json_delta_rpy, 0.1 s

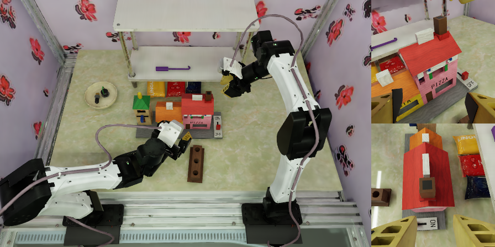R 382 -143 234, 7 68 -73, 100 -5 5, 32. L 239 13 191, 82 -50 -27, -54 -83 -10, 61. Camera -166 -4 952, 49 -1 -87, -1 -100 0

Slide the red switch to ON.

{"right": {"position": {"x": -3.1, "y": -2.5, "z": -14.4}, "rotation": {"roll": 0.3, "pitch": 0.6, "yaw": -0.1}, "grip": 0.33}, "left": {"grip": 0.64}}
